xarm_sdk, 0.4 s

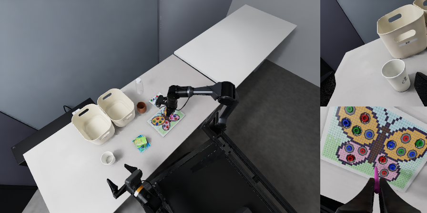R 264 -124 133, 0 1 -100, 41 -91 0, 6. L 180 337 198, 97 18 -18, 8 -87 -48, 100. Camera -7 246 972, 36 -36 -86, -70 -72 1
right.set_servo_cartesian([263.7, -124.5, 132.8, -179.8, -0.4, 24.2])
right.set_gripper_position(53)
left.set_servo_cartesian([180.0, 337.3, 198.0, -110.8, -58.9, -61.2])
left.set_gripper_position(850)

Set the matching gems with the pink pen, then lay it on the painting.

right.set_servo_cartesian([281.0, -114.4, 111.8, -180.4, 0.6, 24.7])
right.set_gripper_position(33)
left.set_servo_cartesian([180.1, 337.3, 198.1, -110.8, -58.9, -61.2])
